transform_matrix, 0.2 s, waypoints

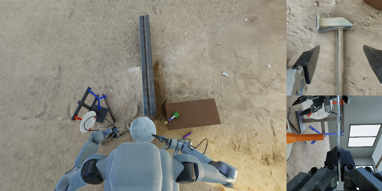R 206 -93 259, 38 92 1, -1 -1 100, 3. L 260 207 97, 26 -47 -84, -87 -49 0, 65. Camera 79 -26 1516, 36 1 -93, 0 -100 -1
right matrix: -0.925 -0.005 0.381 0.206 0.381 -0.012 0.925 -0.093 0.000 1.000 0.013 0.259; gripper: 0.003
left matrix: 0.411 -0.872 0.265 0.260 -0.733 -0.489 -0.474 0.207 0.542 0.001 -0.840 0.097; gripper: 0.065

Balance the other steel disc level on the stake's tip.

right matrix: -0.925 -0.010 0.380 0.208 0.380 -0.013 0.925 -0.094 -0.004 1.000 0.016 0.241; gripper: 0.000
left matrix: 0.412 -0.868 0.276 0.260 -0.724 -0.496 -0.479 0.207 0.553 -0.003 -0.833 0.098
